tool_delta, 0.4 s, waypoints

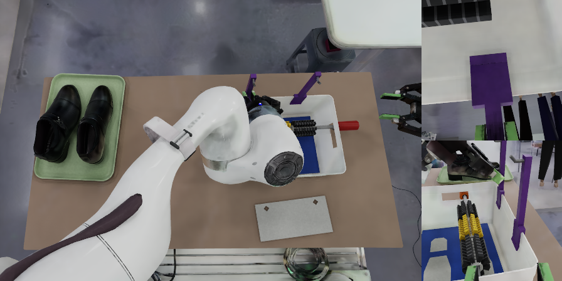R 457 623 241, -97 19 17, 15 -8 98, 50. L 108 664 286, -3 72 70, -100 0 -5, 14. Camera 847, 0 97 23, 100 0 0

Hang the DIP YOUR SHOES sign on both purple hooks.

R500500500500500500499 L501498456501501500536
